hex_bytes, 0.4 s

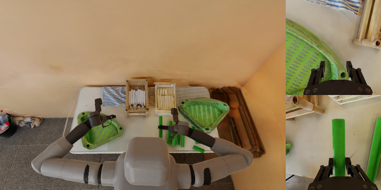R 143 1147 418, -36 87 34, 92 40 -4, 26. L -217 1126 482, 18 89 41, 93 -29 22, 47. Camera 1259, 1 86 52, 100 -1 0

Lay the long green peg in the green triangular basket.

7A84CB90D9ED77D754EDE62BD2289959A7D67CA574
